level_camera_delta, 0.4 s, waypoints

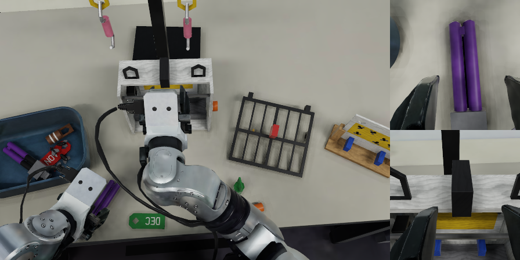R -48 517 305, -3 23 97, 100 -1 3, 44. L -186 650 143, 21 86 47, 82 11 -56, 44. Camera 709, 0 91 41, 100 0 0

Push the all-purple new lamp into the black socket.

R499498500501499501499 L488503492488490493501
